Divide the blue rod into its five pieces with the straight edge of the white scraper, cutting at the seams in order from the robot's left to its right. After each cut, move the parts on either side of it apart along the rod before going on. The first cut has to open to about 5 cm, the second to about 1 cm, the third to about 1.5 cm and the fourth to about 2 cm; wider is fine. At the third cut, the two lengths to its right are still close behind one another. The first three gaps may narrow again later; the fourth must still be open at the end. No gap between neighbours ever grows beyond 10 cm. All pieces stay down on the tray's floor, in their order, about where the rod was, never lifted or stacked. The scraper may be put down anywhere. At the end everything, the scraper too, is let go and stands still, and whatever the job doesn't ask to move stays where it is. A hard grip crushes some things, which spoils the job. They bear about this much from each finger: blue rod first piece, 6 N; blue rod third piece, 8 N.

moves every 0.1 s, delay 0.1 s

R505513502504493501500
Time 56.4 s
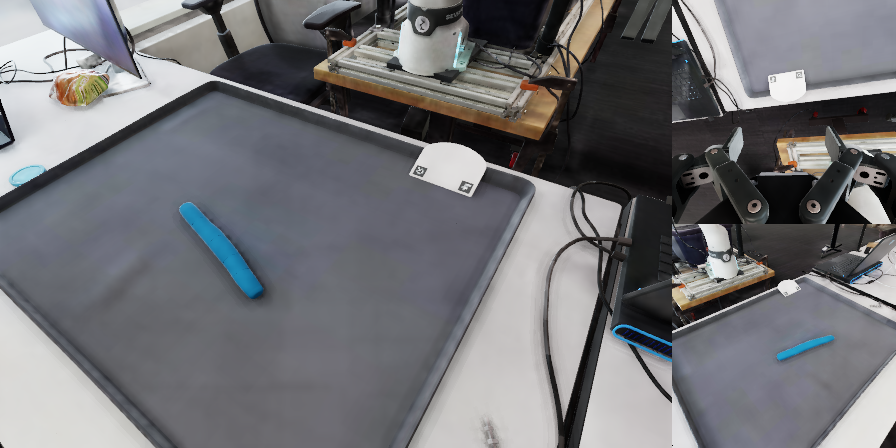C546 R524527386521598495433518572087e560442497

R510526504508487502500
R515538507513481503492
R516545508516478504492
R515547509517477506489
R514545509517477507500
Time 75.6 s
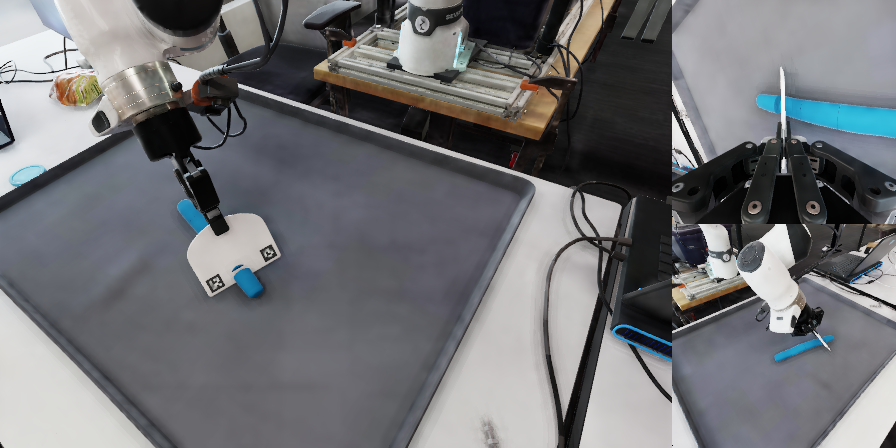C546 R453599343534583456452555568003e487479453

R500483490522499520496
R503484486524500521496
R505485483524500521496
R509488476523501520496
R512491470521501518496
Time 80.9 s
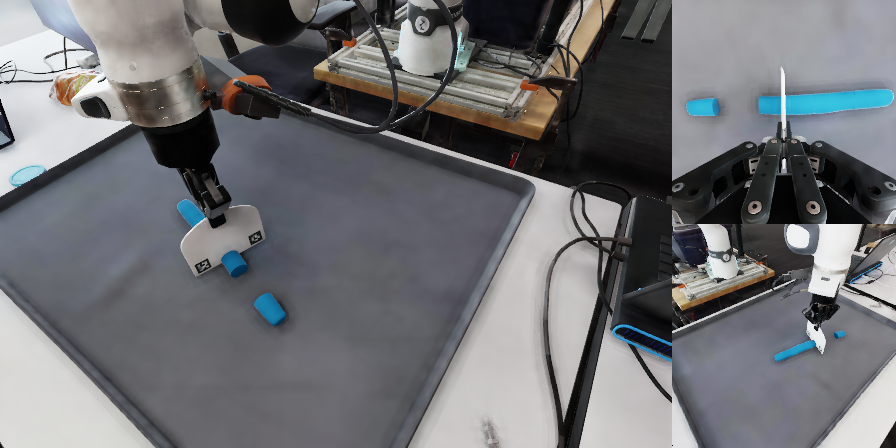C546 R452595343499600501441499580003e507473434

R490510509484500488496
R488509513480500484496
R487507515478500483496
R489508515478500483496
R490511514478500484496
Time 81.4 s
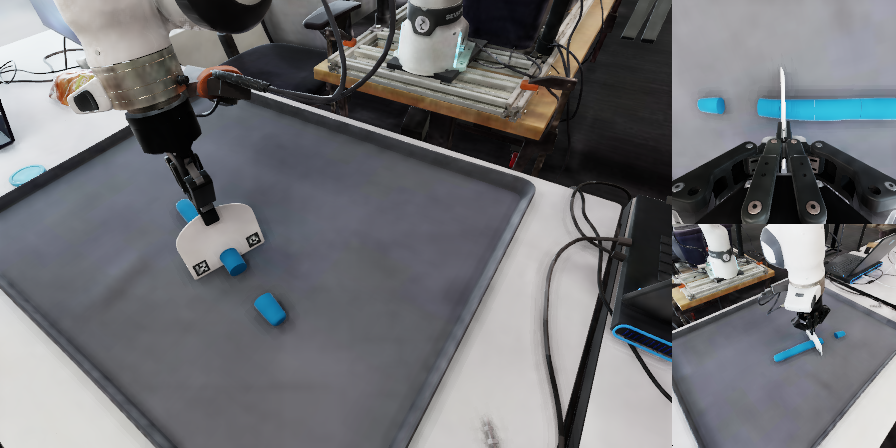C546 R448597347516597480443525578003e499473443

R491513510477500484496
R491514507476500483497
R493511503483500488496
R494508499491500494496
R498499494503499502496
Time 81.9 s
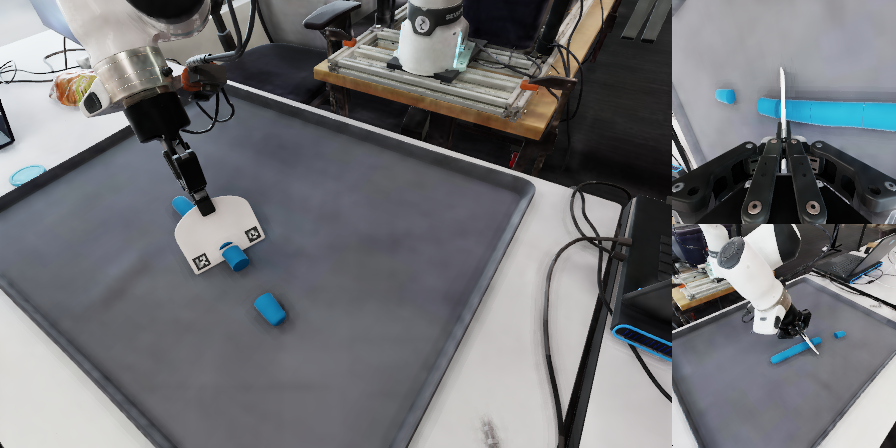C546 R445599353532584456451554568003e488476455

R501491491512499509496
R502488488519499514496
R504484486524501517496
R507484482525502518496
R509486479525502519496
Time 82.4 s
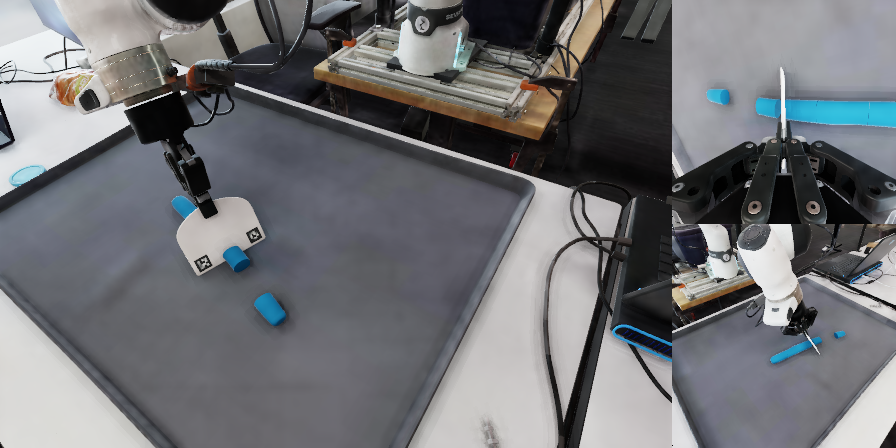C546 R447597350524592469444539573003e493473450

R511490478525502518496
R511494477525503518496
R506496481521503515496
R501497485517503512496
R492487494511503508496
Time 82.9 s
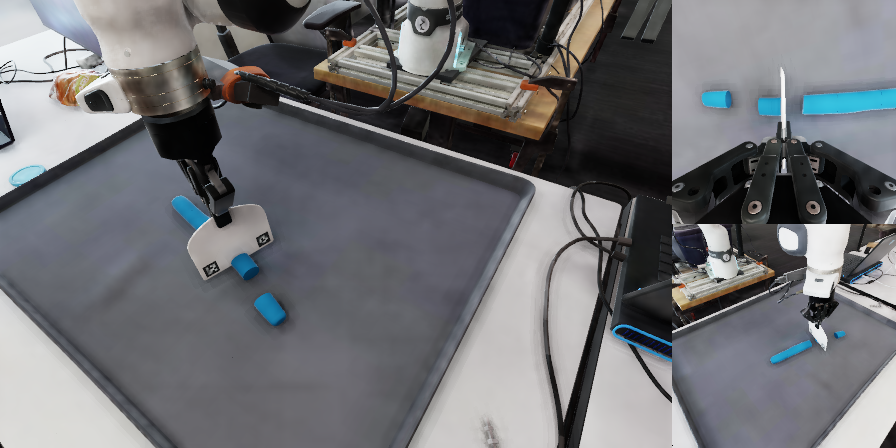C546 R455593342504600494439507579003e506471436

R485478500508503505496
R480475508505503503496
R479473513505503503496
R478483521504500503496
R478493525504498502496
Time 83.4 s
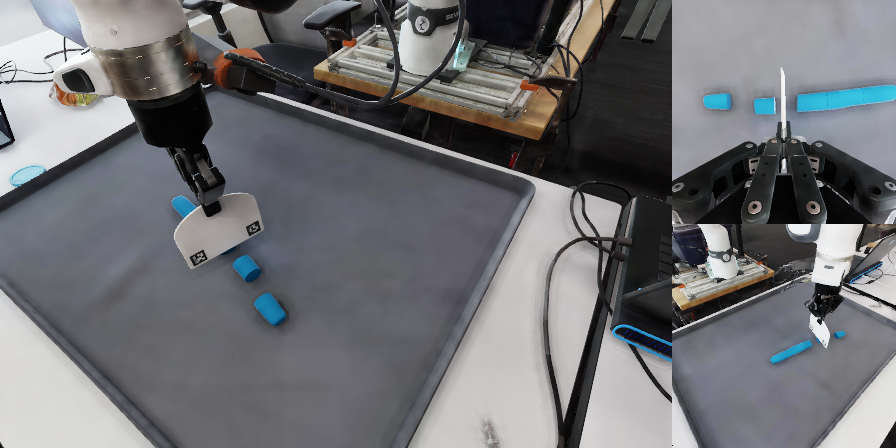C546 R452586342500600499440501580003e509470435

R479502526504496502496
R485505522504496501496
R487505519503496502496
R489503515503496502496
R489503513502496502496
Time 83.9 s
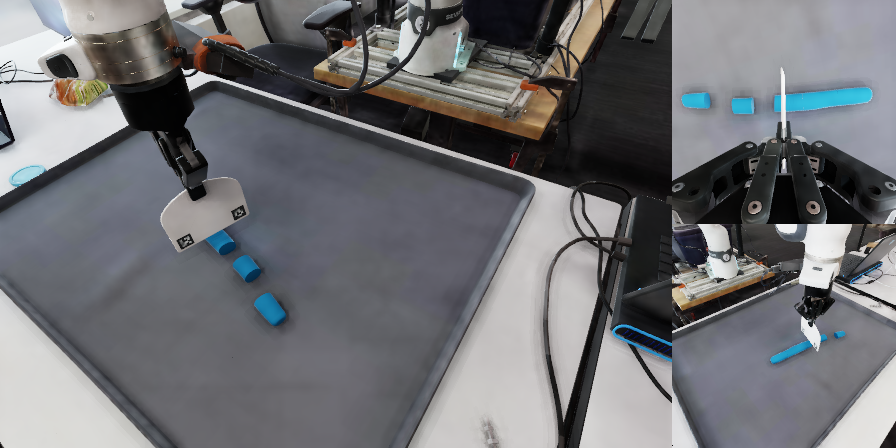C546 R446586349500600501438500578003e507468438

R489502512502497502496
R489502511502497503496
R490502511502497503496
R491502510502497503496
R491501510502497503496
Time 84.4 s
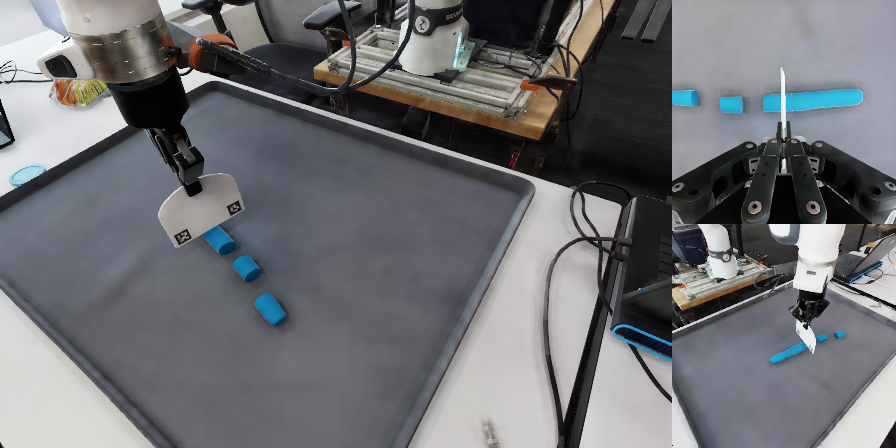C546 R444587352501600501436499577003e507468439

R492500508502498503496
R493500506502498503496
R494499504501498503496
R495499503501498503496
R495499503502499503496
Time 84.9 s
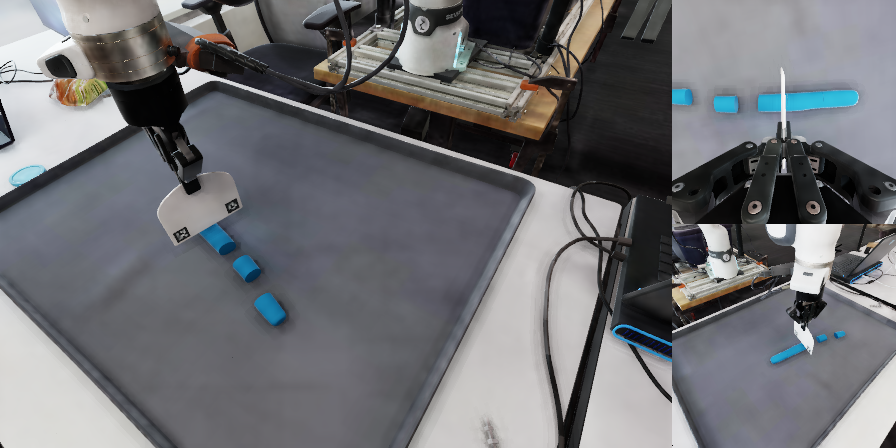C546 R443588354500600501435499576003e506468440

R496499504502499502496
R497500503
R498500502
hold
hold
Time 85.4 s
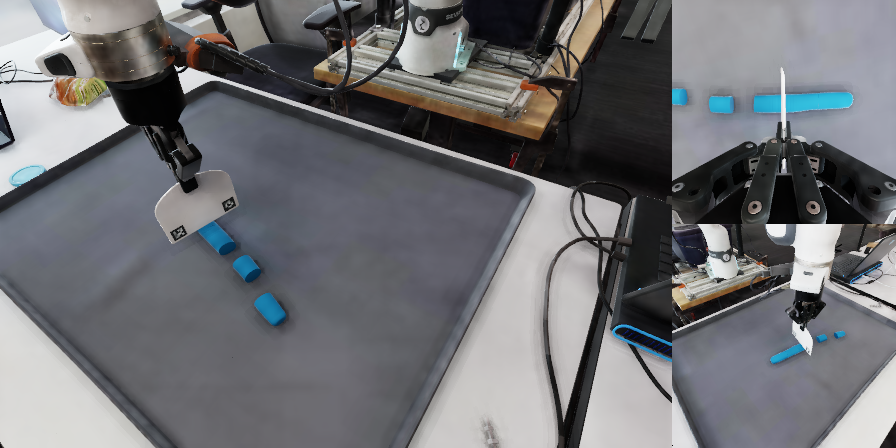C546 R442587355498600502433497574003e506468440

hold
hold
R501501501500498500496
R501502502500495500496
R502508502500495500496
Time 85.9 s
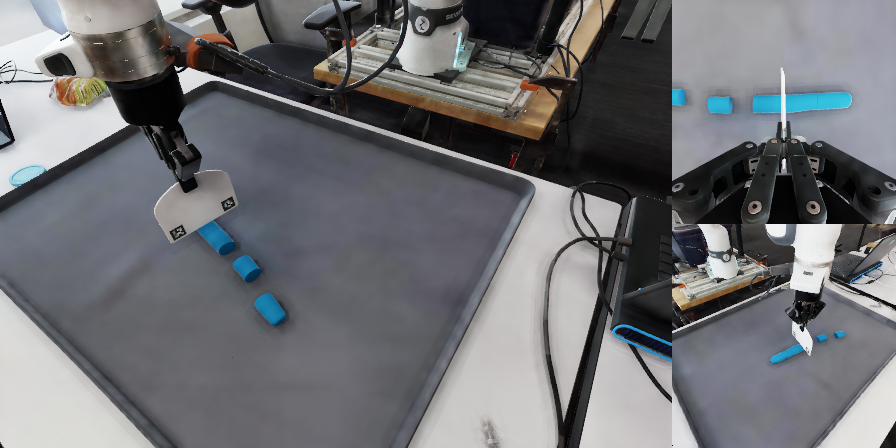C546 R441588355498600503433497574003e506468440

R502513501500495500497
R501520499499496500496
R500527497498496500496
R499526496498497499496
R498524495498497499496
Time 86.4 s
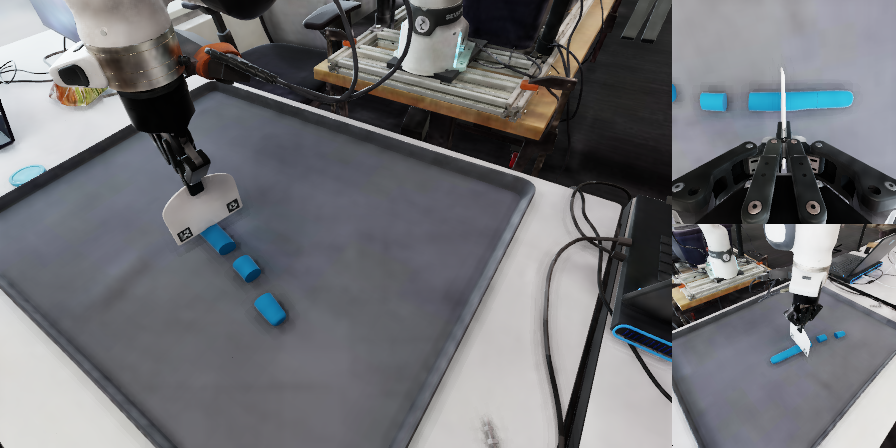C546 R443591357497600504432496573003e506468440

R495519497496497497497
R493515498494497496497
R490512502489498490496
R488510505483498484497
R485510508479498480496
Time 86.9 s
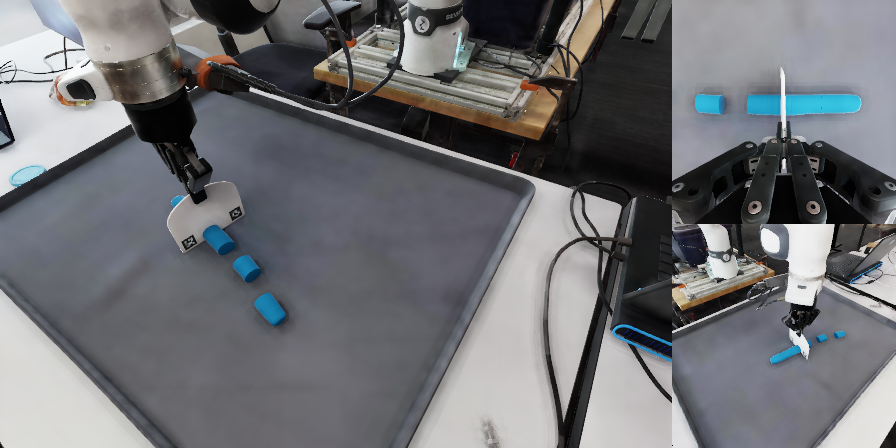C546 R442595357502600499431502572003e502470441

R483510509477499479496
R483512508476499479496
R485513505476499479496
R486515503476499479496
R485517503476499479496
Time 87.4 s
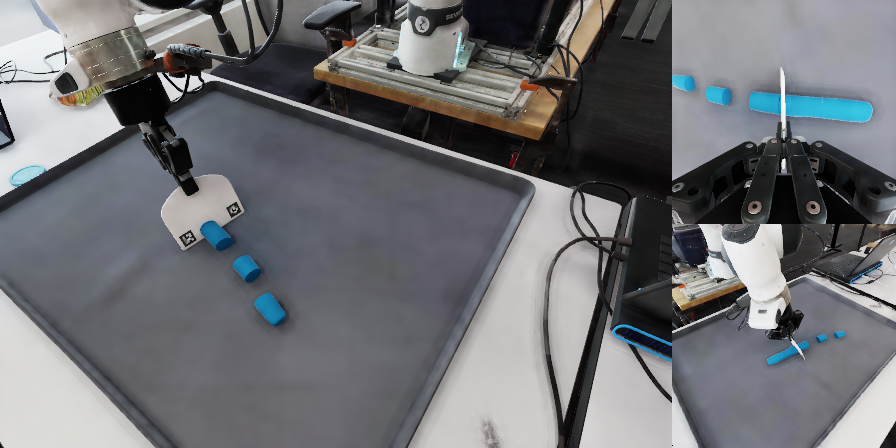C546 R437597363526593475436536568003e491473453

R488514499482499485497
R490511496489499491497
R494502493499499502496
R496494490507499510496
R499490488514499516496
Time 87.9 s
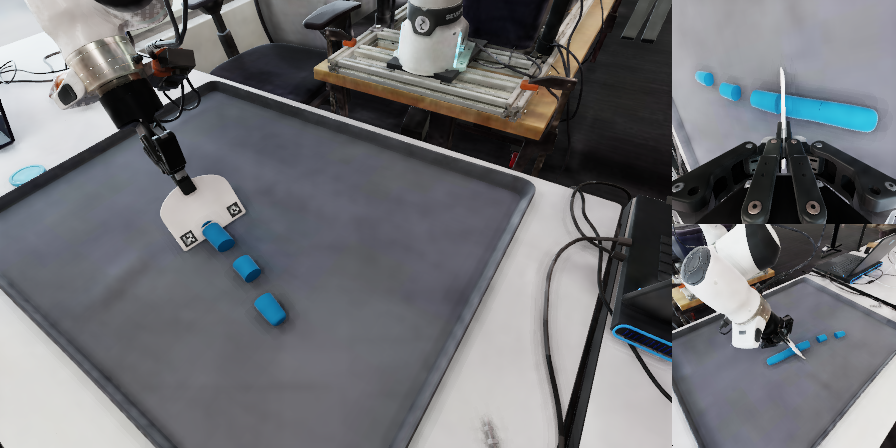C546 R435598365538585463441553561003e485479459

R502487487518500520496
R508487484520500522496
R513488484520501523496
R516492482520501522496
R518495481519502522496
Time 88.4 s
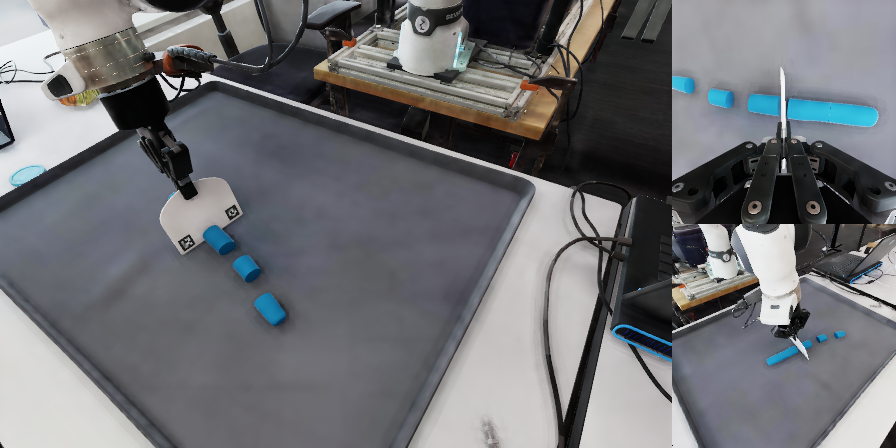C546 R439595359518597485431523569003e495473448

R514496484514502518496
R509497488510501514496
R500485497506501508496
R493474504503501504496
R487469511502501502496
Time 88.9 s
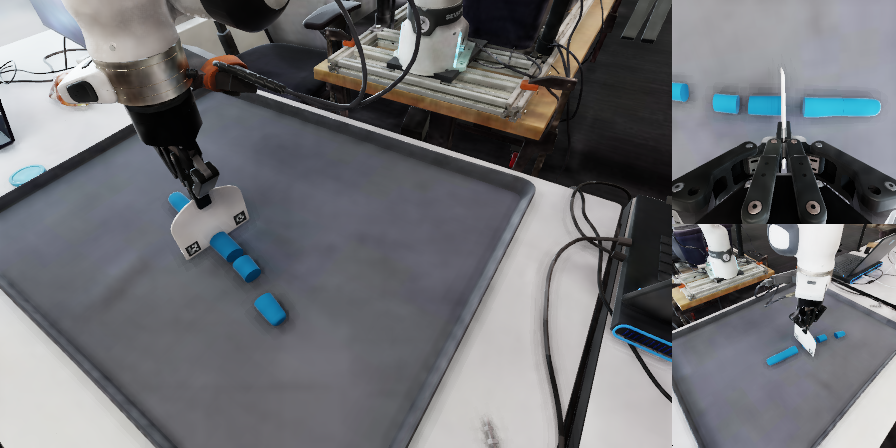C546 R445593353499600501429499570003e505470439

R484468514
R479480520
R477493524
R477504525
R484507519
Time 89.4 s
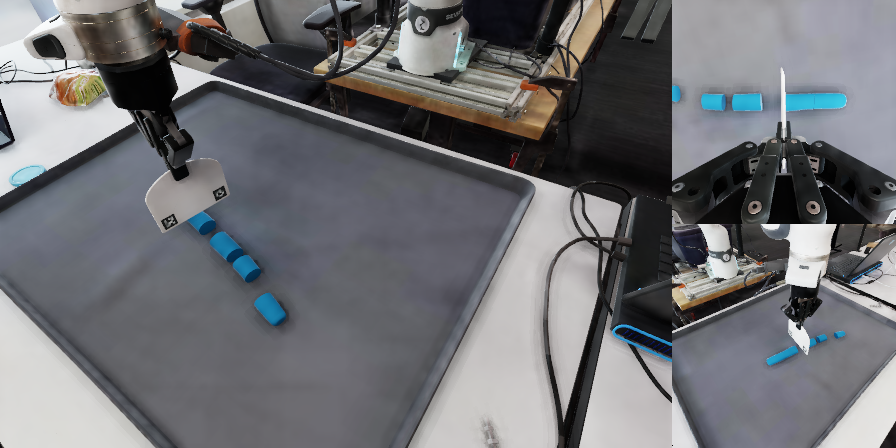C546 R438584359496600503431496572003e506466443

R487507514
R489506509
R490506507499497499496
R490506506499498499496
R490506505498498499496
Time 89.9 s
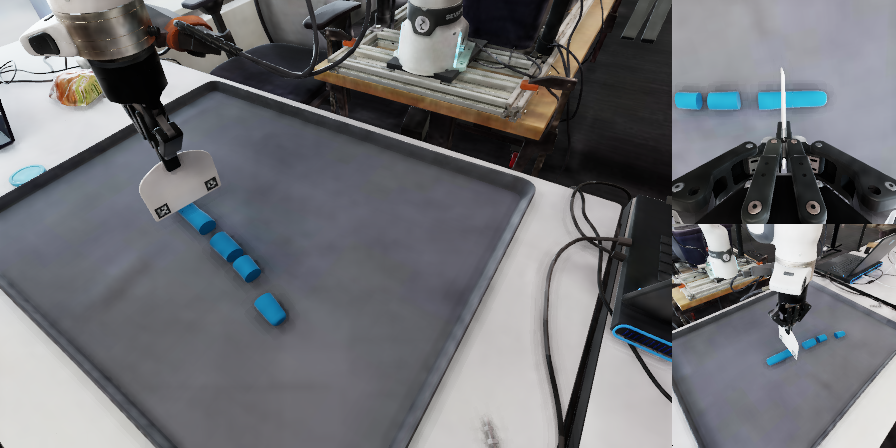C546 R433586365497600504431495573003e504466445

R491506504498497499496
R491506503498497499496
R491507502498497499496
R492507501498497499496
R494507499498497499496
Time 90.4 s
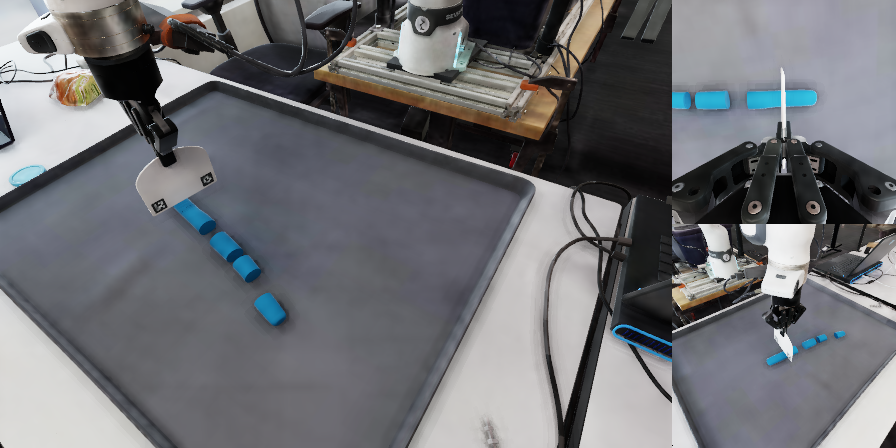C546 R430586369497600505431495573003e503466446

R495506497498498499496
R496506495497498499496
R497506494497498499496
R497506494497498499496
R498506494497498499496
